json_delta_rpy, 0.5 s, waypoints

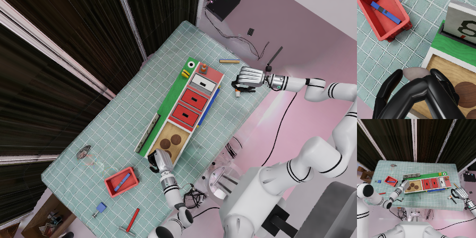R 332 -363 166, 6 60 -80, 91 30 29, 0, tips -17 96 110, -40 96 142, -31 77 82, -45 76 74, -65 69 67. L 421 147 144, 19 36 -91, 56 -80 -20, 41, tips 22 91 123, 46 124 145, 39 79 96, 49 70 65, 58 73 48. Camera 351 26 1123, 10 -11 -99, -77 -63 -1

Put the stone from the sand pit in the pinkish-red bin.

{"right": {"position": {"x": 0.1, "y": 0.0, "z": 0.0}, "thumb": {"thumb_x": -0.1, "thumb_y": 0.0, "thumb_z": 0.1}, "index": {"index_x": 0.1, "index_y": -0.4, "index_z": -0.2}}, "left": {"position": {"x": 11.4, "y": 73.4, "z": 7.9}, "rotation": {"roll": 6.7, "pitch": 5.6, "yaw": -2.2}, "grip": 0.00, "ring": {"ring_x": -0.1, "ring_y": 0.0, "ring_z": -0.1}}}
